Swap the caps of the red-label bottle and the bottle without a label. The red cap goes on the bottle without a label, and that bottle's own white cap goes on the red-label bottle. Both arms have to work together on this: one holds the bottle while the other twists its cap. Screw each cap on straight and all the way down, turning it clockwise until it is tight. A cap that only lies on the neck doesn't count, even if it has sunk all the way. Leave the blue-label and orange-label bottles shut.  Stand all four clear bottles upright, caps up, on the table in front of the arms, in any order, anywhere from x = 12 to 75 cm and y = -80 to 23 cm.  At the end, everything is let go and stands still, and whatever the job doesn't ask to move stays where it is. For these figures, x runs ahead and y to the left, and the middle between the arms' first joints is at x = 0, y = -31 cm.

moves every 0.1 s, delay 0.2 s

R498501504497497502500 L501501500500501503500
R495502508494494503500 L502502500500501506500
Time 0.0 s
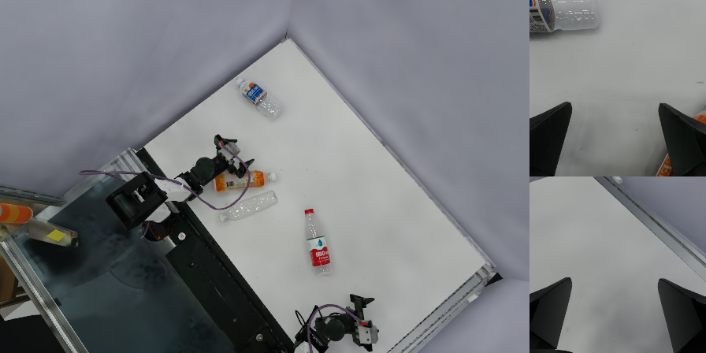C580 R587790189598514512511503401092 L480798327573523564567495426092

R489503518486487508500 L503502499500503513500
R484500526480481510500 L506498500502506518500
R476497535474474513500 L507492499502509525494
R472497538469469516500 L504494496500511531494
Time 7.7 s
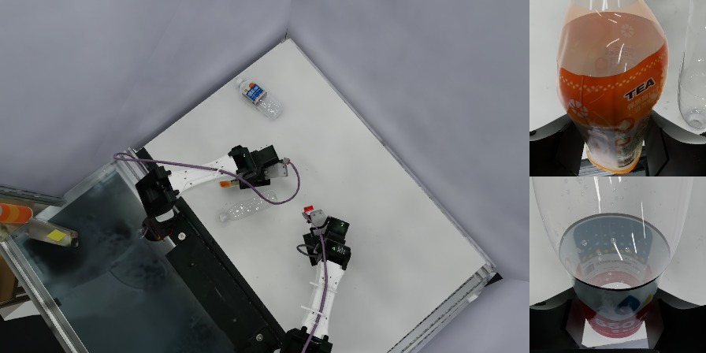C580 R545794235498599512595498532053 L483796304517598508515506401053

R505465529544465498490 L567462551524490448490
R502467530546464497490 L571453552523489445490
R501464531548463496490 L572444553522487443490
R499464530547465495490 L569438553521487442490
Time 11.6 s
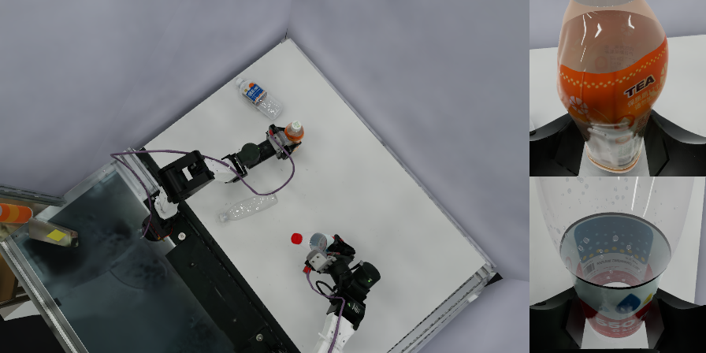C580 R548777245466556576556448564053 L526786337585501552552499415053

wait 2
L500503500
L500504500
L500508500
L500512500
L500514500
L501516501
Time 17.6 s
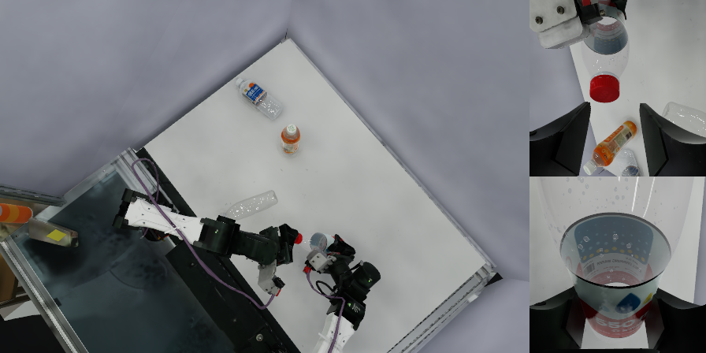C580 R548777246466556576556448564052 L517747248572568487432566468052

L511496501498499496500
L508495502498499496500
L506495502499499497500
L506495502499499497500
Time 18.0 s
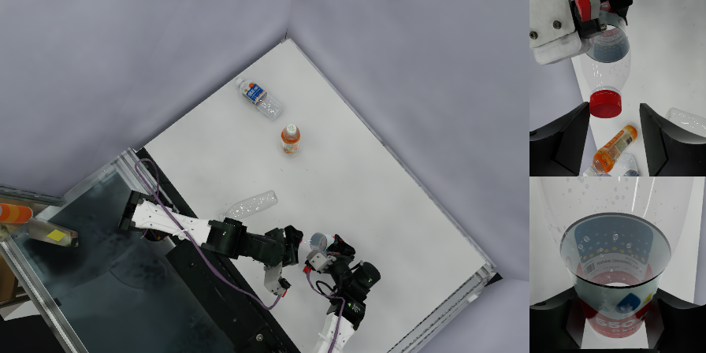C580 R548777246466556576556448564052 L520749247572568487432566467052

L506495503499499497500
L505496503499499497500
L505496502499499497500
L503498501
L501499500
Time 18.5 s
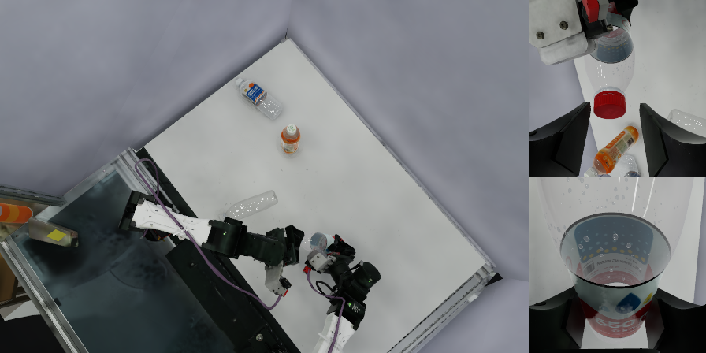C580 R548777246466556576556448564052 L521748248573567488433567467052

hold
L499502501
L498502501
L498502501
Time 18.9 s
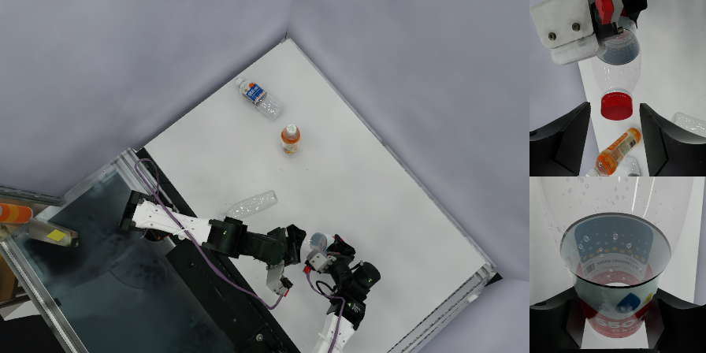C580 R548777246466556576556448564052 L522747248575565487435568466052

L498503500
L498503500
L498503500
L498503500
L498502500
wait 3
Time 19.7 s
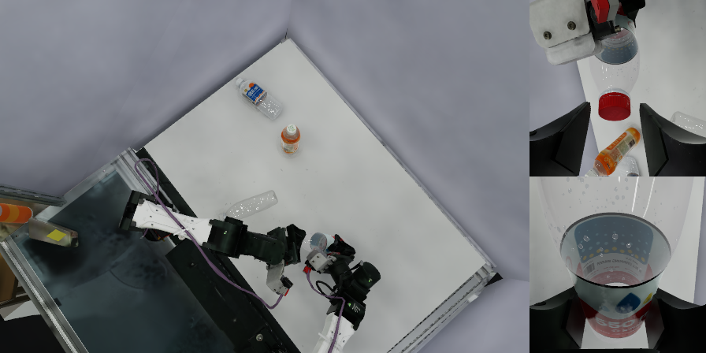C580 R548777246466556576556448564052 L522748248574566488434567466052

L499500501
L500501503
L500501503
L500499502
L500497500
L500496499
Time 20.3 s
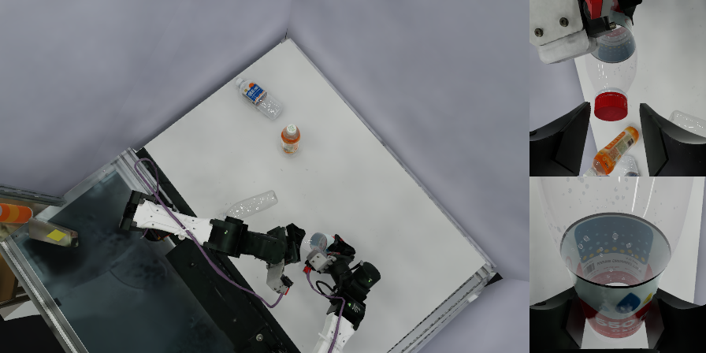C580 R548777246466556576556448564052 L521749249573567488434567466052

L500496499499501499460
L501495499499501499460
L501495499499501499460
L500496499499500499471
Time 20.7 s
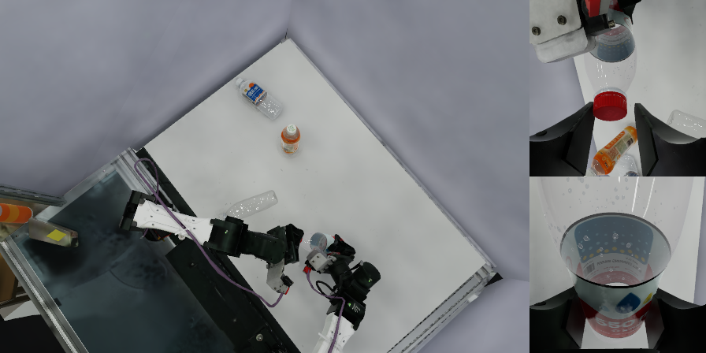C580 R548777246466556576556448564052 L521749249573567488434567466036

L500496499499500499471
L500496499499500499471
L500496499484487502490
L500496499470474504490
L500496499456462507490
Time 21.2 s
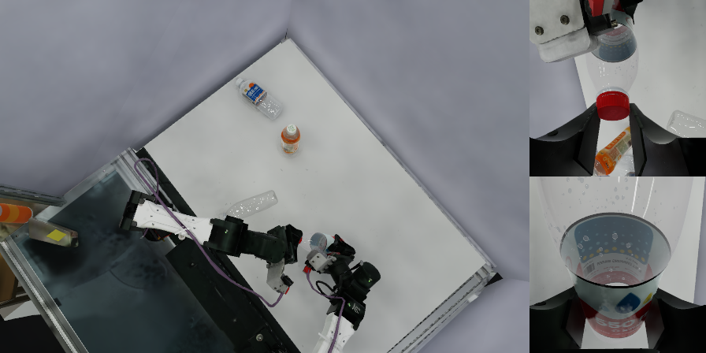C580 R548777245466556576556448564053 L522749249574567488434567466030

L501497499448454508490
R503502498 L502499499445451509490
R503503498 L502500499444449510490
R503503498 L501500499443449511490
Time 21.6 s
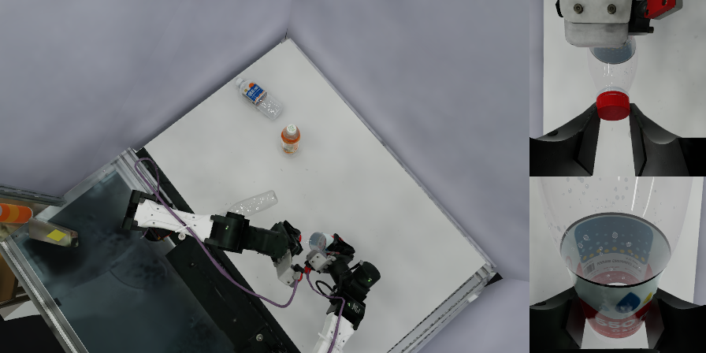C580 R547776246465555576556447564053 L521748249574566486447544428030

R503503498 L501500499443449512490
R503503497 L500499500443449512490
R503503498 L500498499444449512490
R500502498 L500498498444449511490
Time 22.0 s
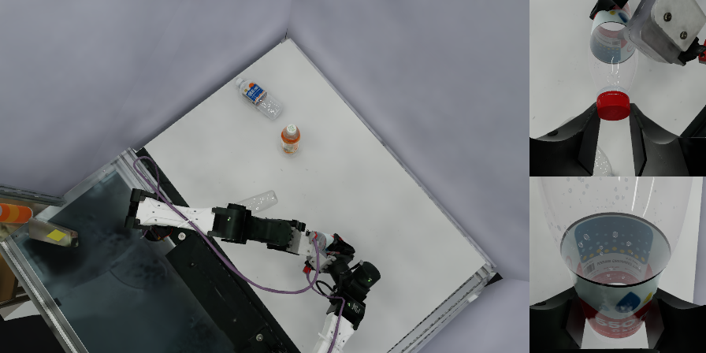C580 R547776246465555576556447564053 L520748249574566486486495401030

R497501500 L499498498444449511490
R495501500 L496497498458462508490
R495500500 L496496499473476505490
R495500500 L494493499486487503490
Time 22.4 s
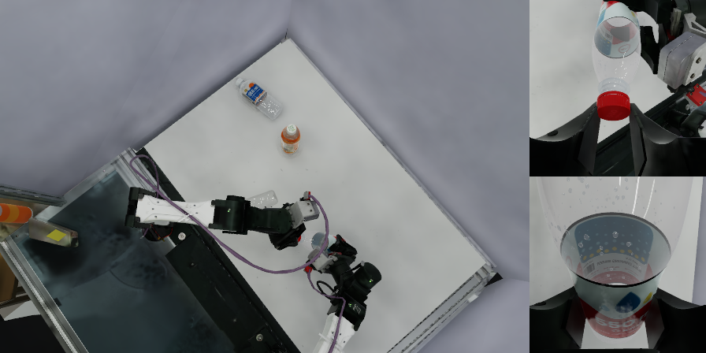C580 R549777245468556576557447563052 L520748249573567487532449420030

R495500500 L492494500493493502490
R495500500 L489495503497496502490
R496500500 L486494504499497502490
R497500500 L488497504499498503490
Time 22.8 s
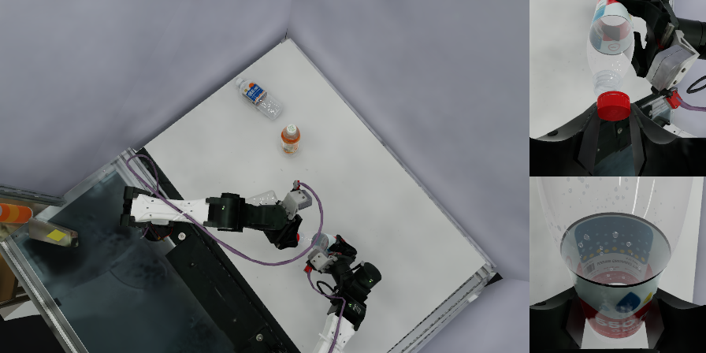C580 R549777245468556576557447563052 L519744248574565486543437435030

R498500500 L491501504500498503490
R498500500 L495505503500498504490
R498500500 L497506503500498504490
L497505503500498503490
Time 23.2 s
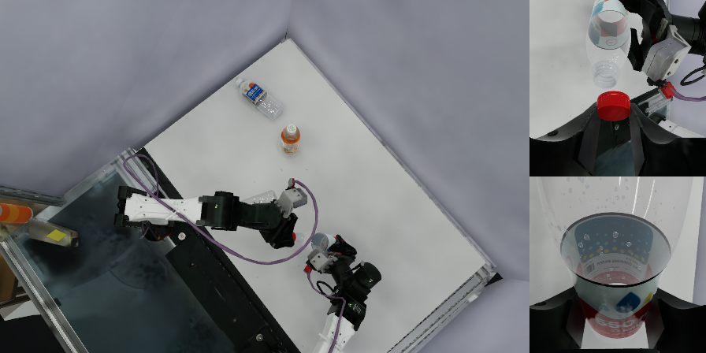C580 R549777245467556576557447563052 L516742249575565485543436436030

L498505503501498503490
L499504503501498502490
L499503502
L500502502
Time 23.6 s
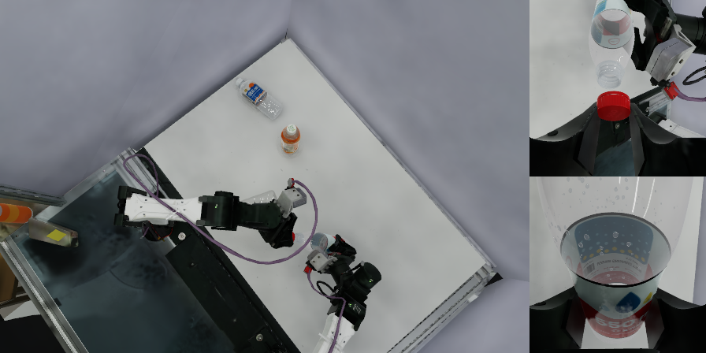C580 R548776245467556576557447563052 L515742249574566485544436437030

L501501502
L501501501
hold
hold
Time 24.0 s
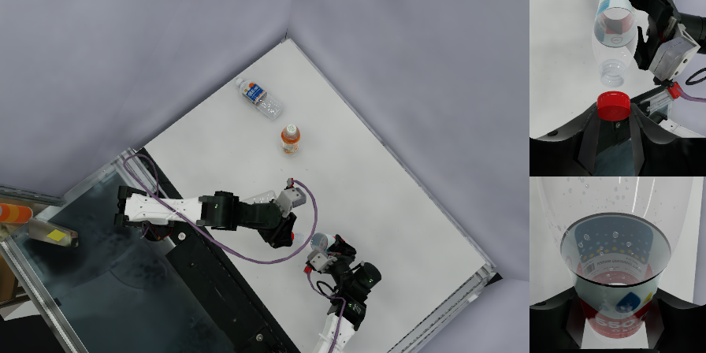C580 R548776245466556576557447563052 L515743249573567486545437437030

hold
hold
hold
R504502506501503502490 L497506504500499503490
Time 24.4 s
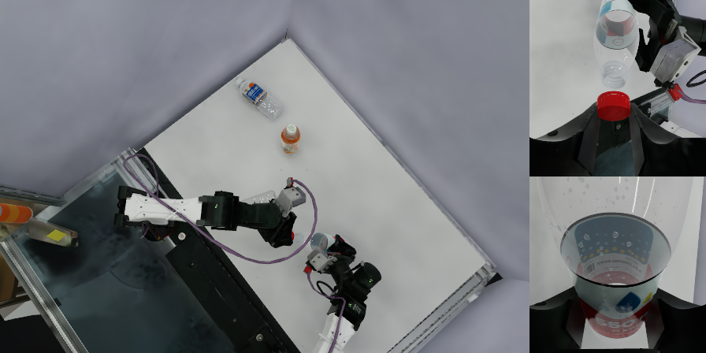C580 R548777245466556576557448564052 L515743250573567487546437437030

R509503511502506504490 L494512509501498506490
R519506527504512509490 L485526521502495513490
R529508541506518514490 L476539533503492519490
R537512558510523522490 L466554545503490526490
R543509569514526527490 L458566550504490531490
R546501578519525530490 L452572551503492533490
